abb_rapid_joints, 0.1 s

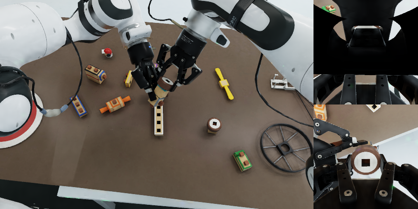R joints 50 16 -25 -91 45 86 60, 411 27 249, -51 44 -74, -62 -78 -3, 52. L joints -13 23 -16 -92 -40 73 83, 389 57 206, -79 -40 -46, -61 44 66, 32. Camera -7 8 859, 49 6 -87, 10 -99 -1
T_ROB_R: MoveAbsJ [49.5,16.3,-24.5,-90.6,44.6,85.8,59.6], vmax, fine, tool0;
T_ROB_R: g_MoveTo 51.9;
T_ROB_L: MoveAbsJ [-13.2,23.4,-15.7,-92.4,-40.5,73.3,83.2], vmax, fine, tool0;
T_ROB_L: g_MoveTo 31.7;

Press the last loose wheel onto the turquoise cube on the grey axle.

T_ROB_R: MoveAbsJ [50.4,16.1,-24.1,-92.6,44.8,87.8,59.2], vmax, fine, tool0;
T_ROB_R: g_MoveTo 12.1;
T_ROB_L: MoveAbsJ [-13.3,24.0,-16.0,-89.4,-41.2,72.4,81.7], vmax, fine, tool0;
T_ROB_L: g_MoveTo 0.3;
